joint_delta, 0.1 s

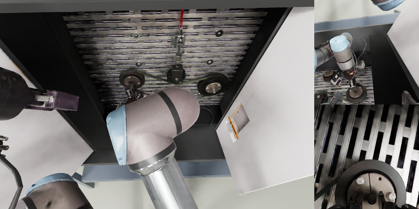R joints 122 -29 102 -253 -112 78, 599 202 322, 98 17 0, -4 21 98, 26. L joints 49 -147 114 -79 -72 -36, 260 279 643, 48 0 -88, 2 100 1, 88. Camera 66 45 939, 57 4 -82, 6 -100 0

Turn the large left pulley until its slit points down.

R500499496505500499494
